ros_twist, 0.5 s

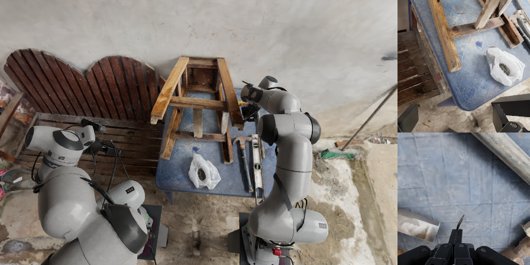R 652 -258 49, -20 22 -95, -76 -65 1, 2. L 274 380 360, 28 -49 -83, -42 -83 35, 88. Camera -90 3 1292, 45 2 -89, 8 -100 2

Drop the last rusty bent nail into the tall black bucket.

right_twist: {linear: {x: -0.001, y: 0.000, z: 0.000}, angular: {x: 0.00, y: 0.00, z: 0.00}}
right_gripper: {position: 0.000}
left_twist: {linear: {x: 0.000, y: 0.000, z: 0.000}, angular: {x: 0.00, y: 0.00, z: 0.00}}
left_gripper: {position: 0.088}
